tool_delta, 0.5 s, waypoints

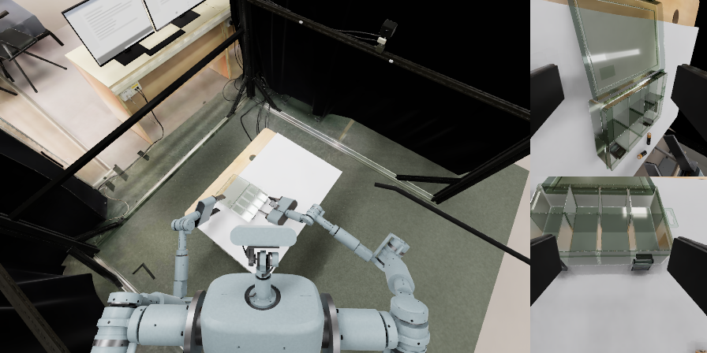R -2 1263 465, -62 63 47, 61 0 79, 88. L -257 1265 477, 45 68 59, 42 -74 53, 88. Camera 1350, -1 89 45, 100 1 0

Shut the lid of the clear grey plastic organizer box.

R508481527503499498443 L500501502491501498499
